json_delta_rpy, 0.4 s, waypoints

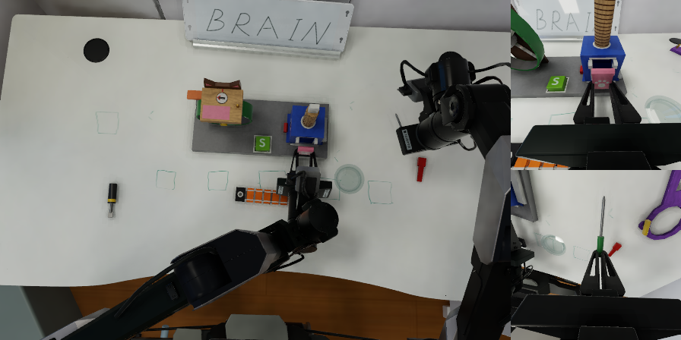R 403 -288 86, -1 9 -100, 25 -97 -9, 9. L 383 -81 41, 96 -4 -28, -4 -100 1, 29. Camera 195 14 951, 17 1 -99, 3 -100 0

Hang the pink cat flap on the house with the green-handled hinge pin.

{"right": {"position": {"x": -0.2, "y": 15.6, "z": 0.8}, "rotation": {"roll": 1.2, "pitch": -3.4, "yaw": 17.3}, "grip": 0.00}, "left": {"position": {"x": 0.2, "y": 0.2, "z": -0.2}, "grip": 0.00}}
